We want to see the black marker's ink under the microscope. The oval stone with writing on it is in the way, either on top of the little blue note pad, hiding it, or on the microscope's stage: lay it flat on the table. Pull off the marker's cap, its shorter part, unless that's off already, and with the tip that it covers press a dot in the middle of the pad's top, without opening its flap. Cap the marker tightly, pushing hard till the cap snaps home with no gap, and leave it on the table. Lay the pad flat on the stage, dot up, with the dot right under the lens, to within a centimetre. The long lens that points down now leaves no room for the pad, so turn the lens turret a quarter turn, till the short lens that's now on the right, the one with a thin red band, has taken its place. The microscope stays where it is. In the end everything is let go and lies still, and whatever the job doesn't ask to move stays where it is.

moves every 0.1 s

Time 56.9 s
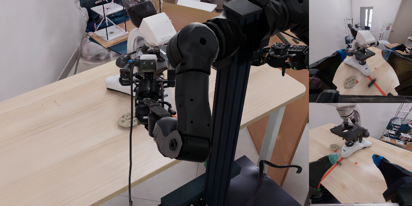C540 R552687527415531543543495590093e628649467 L498661488503487599600497497093e518651390

R486499505503494501500
R472498509505488503500
R473496510505489503500
R473497509505489503500
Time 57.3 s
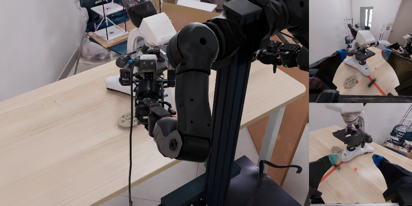C540 R545686530410527535534491594093e626654474 L498661488503487599600497497093e518651390

R468498509506486503500
R473498510506489503500e489508534
R474497511506489502500e488505536
R470499510506487502500
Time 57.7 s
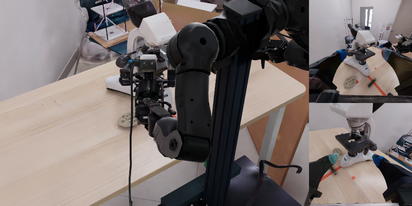C540 R532685533404521520516483597093e620658487 L498661488503487599600497497093e518651390

R473497510505489503500
R476498510504491502500
R475499507504490502500e482500530
R476497507504491503500e483497531
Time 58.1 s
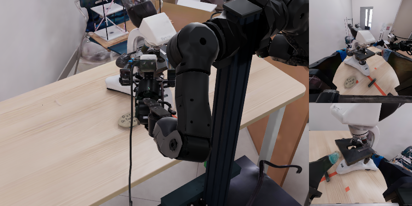C540 R522684536402516507503477597093e612660497 L498661488503487599600497497093e518651390

R486500505503494501500
R489501504
R489502502
R488500501e493498510
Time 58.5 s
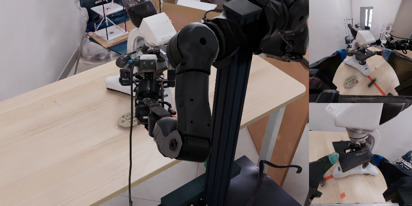C540 R518683538401514504500475597093e609660501 L498661488503487599600497497093e518651390

R490501500e496496511
R492501501
R493502502
R493501502
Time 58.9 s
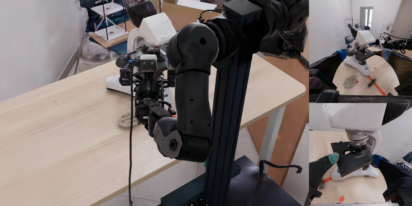C540 R514684538401515503500475597093e607659504 L498661488503487599600497497093e518651390

R492501500
R495500500e498496507
R498501501e500495507
R501501501
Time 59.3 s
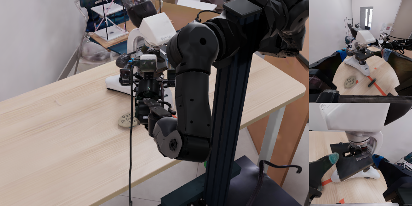C540 R512684537401515503499476597093e606659506 L498661488503487599600497497093e518651390

hold
hold
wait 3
R492501499 L496514504494503502500
R484502499 L492529508487505503500
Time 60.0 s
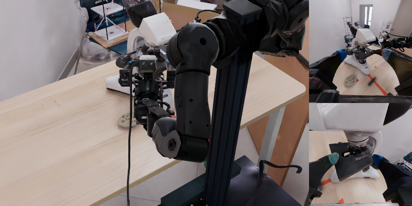C540 R511684538401515504500476597093e605659506 L497665488505492600600498495093e516651390

R484502498 L491527508488505503500
R484503498 L492526508489505503500e472500506
R482504499 L491531510486506504500e467499509
R484502498 L492527508487505504500
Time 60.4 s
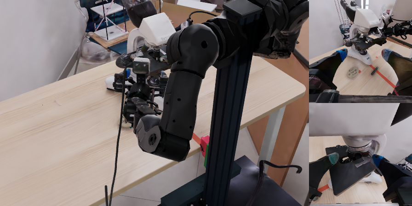C540 R505684537401515503500476597093e600661507 L494676492512510599599501488093e506652393

R491501494e496499504 L491526508488505503500
R495502490e501499502 L490531509486506503500
R497502489 L491526508489505504500e476500513
R499500488499500499500 L490525509489505504500e475499515
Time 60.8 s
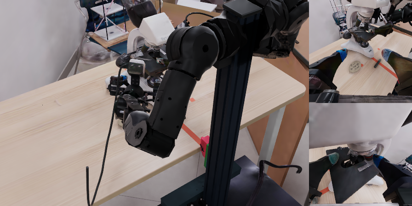C540 R502684535401515504500475597093e599661507 L491687495518527595598502481093e499654398

R501501485499502499500 L490532509486506504500
R502502486 L491526508488505503500
R501503485497503500500 L491525509488505503500
R500504485495506500500 L490531509486506504500e481504523
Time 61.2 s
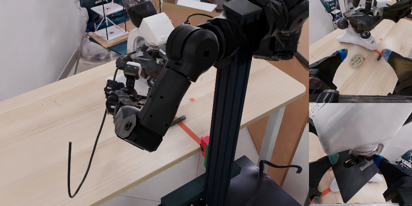C540 R503684534402516512508475597094e601662505 L488698498523544587596503473093e493655405

R500503486495506501500 L490525509489504503500e482500520
R499504484495506501500 L491526508488505503500
R498504484494507501500 L488531509486506504500
R497504484495505500500 L490525509489504504500
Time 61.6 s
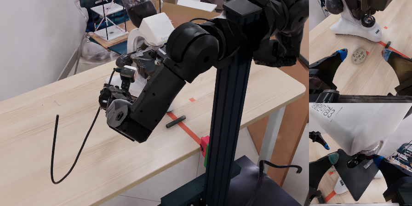C540 R503685532404515524521480596094e602664500 L484709500526560576594502466093e487657415

R496504483495505500500 L492525510489504503500e487501527
R495504482494507501500 L491531509485506504500e486499534
R495504483495504501500 L492523506488505504500
R495504483495502501500 L495518506495502502500
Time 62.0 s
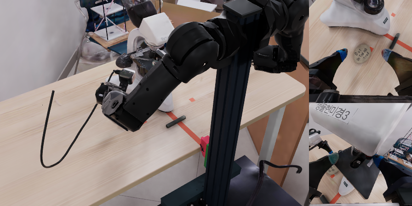C540 R503685531407515534532484593094e601666496 L481719503527572564592501460093e484658425

R494503484495503501500 L498522503
R494503483495503501500 L500524501e498501516
R494503483496501501500 L500518502e495498515
R494503484496499500500 L497512501
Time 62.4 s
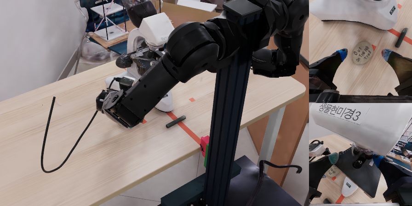C540 R502685530410515541539487591094e600668493 L481727503528573563591500460093e484659430

R492503484495503501500 L498506501
R490503483494507502500 L500501501
R491503483495504502500
R491503485495503502500 Le494494504
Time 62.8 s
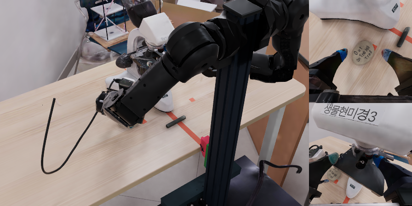C540 R500685529415515550549492587094e597669488 L481728504528573563592499460093e484658431

R490502488494506502500 Le493493504
R489501489494507503500
R490501489495505503500 L497499501
R493502491497501501500
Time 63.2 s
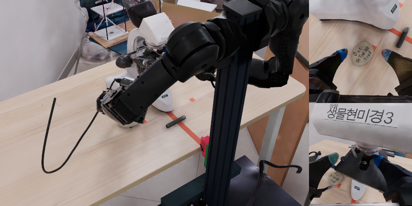C540 R498685528421515559559498580094e593671485 L481728504528573563591499459093e482657431

R496502493
R497502493498497500500
R497501493 Le495495503
R497501494 Le496495503
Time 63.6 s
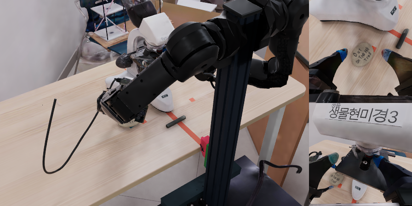C540 R498685528421515559559498581094e592671484 L482727504529572563591499459093e482657432

R498502494
R498502494
R498502494
R498502495
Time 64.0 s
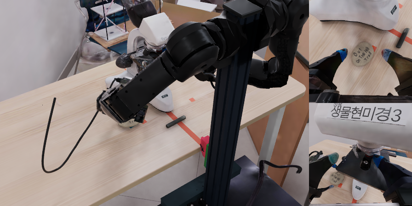C540 R498685527420515558558498581094e592671484 L481727504529572563591500459093e481656432

R499501496
R499501497
R499501498
hold
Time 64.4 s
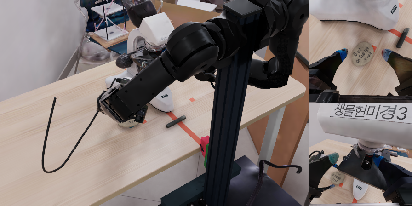C540 R498686527419516557558499582094e592671484 L481728504529573563591499459093e481656432

hold
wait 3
L499511499499501500500
L497522499
L499525499
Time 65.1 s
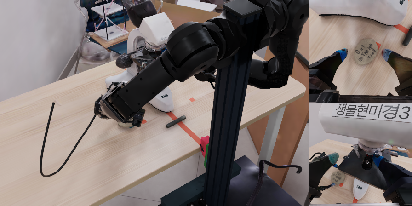C540 R498686527419516557557499582094e592671484 L479732503527573563591500460093e482657435

L503521501
L502512500499500499460
L502505500499500499460
L501500501500501500460
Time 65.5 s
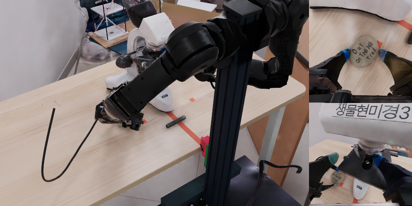C540 R498686527419516557557499582094e592671484 L480736503529573562591498459075e485659440

L500500501500501500460
L501500501500500500460
L501500501500500500460
L500489500
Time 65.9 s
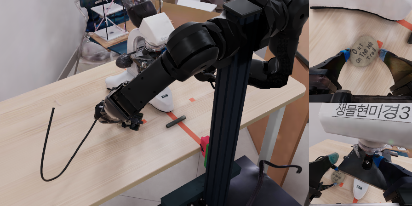C540 R498686527419516557557499582094e592671484 L480736503529574561591499459075e484659439

L499478498
L489478490502494499490
L478487480502489500490
L481497478500490500490
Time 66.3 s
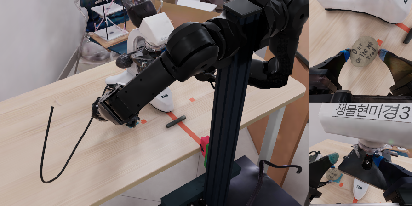C540 R498686527419516557557499582094e592671484 L475730500524573564594500466075e481656431

L482500478500490499490e494491485
L478499478501489499490e494491486
L478500477500490500490
L475501476500488500490
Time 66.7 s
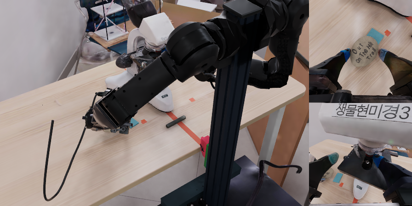C540 R498686527419516557557499582094e592671484 L466731491513574566598499481075e479653425

L479501479501488499490
L481502481500490500490
L483501484500492500490
L490499492501495500490
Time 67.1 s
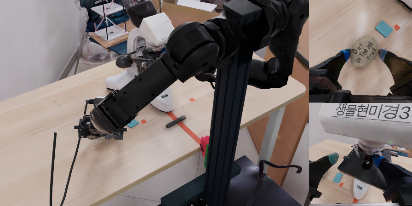C540 R498686527419516557557499582094e592671484 L460732484506574567600499493075e480653422

L494503496
L497507498
L497508498
L501506502
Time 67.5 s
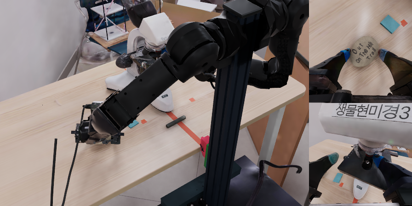C540 R498686527419516557557499582094e592671484 L458735482503574567600500495075e481654424

L500505503
L500506503
L500506503
L501505503
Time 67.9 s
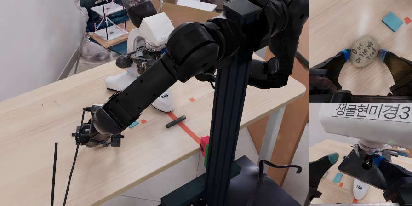C540 R498686527419516557557499582094e592671484 L457737482503574567600500495075e482656426

L500502502
hold
L501500501500500499519
L501500501500500499519
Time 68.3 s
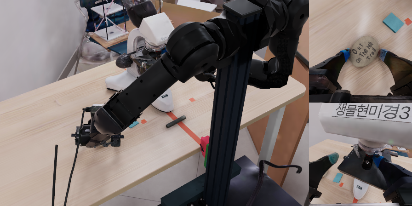C540 R498686527419516557557499582094e592671484 L457737482503573568600500496083e482657427

L501500501501500500516
hold
hold
hold
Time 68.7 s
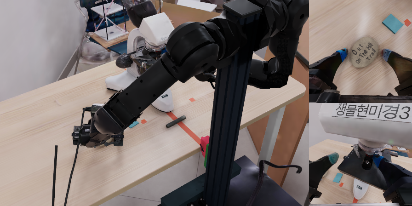C540 R498686527419516557557499582094e593671484 L457737483503573568600499496092e482656427

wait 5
R507500507 L501488500
R514500514 L502476500
R525501505 L507471501500501498500
R534500494501503500500 L511473500499501497500
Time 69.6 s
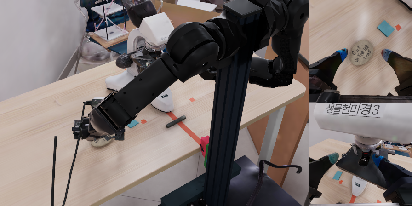C540 R501686527418516555555500583094e596670484 L459731483504573568600499495092e480652421

R531500489 L513480501498502496500
R526501489501500497495 L520481502497503494490
R524500489503497495495 L527480503496503491490
R521500490503497496500 L528482503497503492494
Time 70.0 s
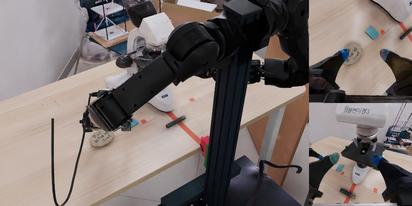C540 R511686520417518553553498585090e607667482 L468723484514576564599488492083e477646416

R518501491503495494491 L529484503497504492490
R515500492503492492491 L532485502496504491491
R514500493504491491495 L533484503496504490494
R513502493504491491491 L533483503496503490490
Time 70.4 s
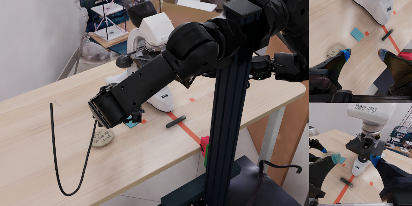C540 R516687515413525543542490590080e614663484 L481718484527577558596474489073e477643414

R513505492504491491491 L533483503496503490491
R512506493504492491494 L532484504496504491495
R511509494503491491492 L532484504496504491490
R510511495502490491493 L533482505497504491491
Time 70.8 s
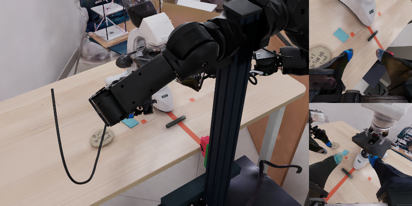C540 R520690510411535531527483595069e618659488 L494712485540576552591461488060e476642414

R510512498503491491500 L532483504497504491494
R508511500502492491500 L533484503496504491490
R506509502501491491500 L534484503496504490491
R505508503501492492500 L535484504496504490495
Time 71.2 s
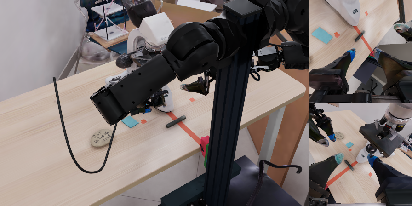C540 R522695507413546518510482598067e620657492 L506707486551573545585448487049e476643415

R506511504502490490493 L520490503498503494500e504509501
R507516502501487488493 L508495502e505507498
R508519504501486487492 L500497501
R508522504501487487495
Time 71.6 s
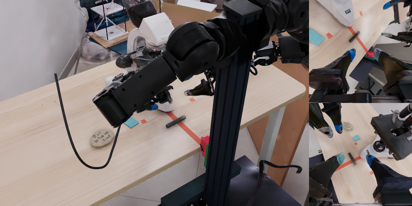C540 R525702504419559499487484598058e618656498 L509705486555571544583445487049e477645415

R508523505501487487493
R508524505501487487495
R507524506502487487494
R505524504501487487500 Le505505497
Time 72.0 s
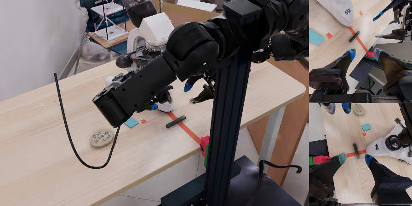C540 R528712502434573483464489593051e613657502 L509705486555572543583445486049e477645415

R504523504501487487494 Le505506497
R504522505500487487500 L502500501
R501524507500489489495
R499524509501492492500e476500516
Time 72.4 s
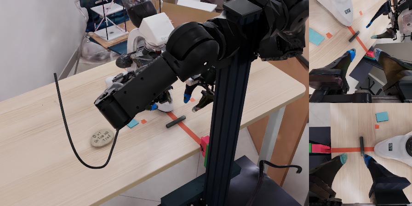C540 R530722500452582470445499584044e605659506 L510705486555571544582445486049e478646414

R499516509502496495500e483495516
R496512511502499497500
R492510511
R492510510 Le506506497
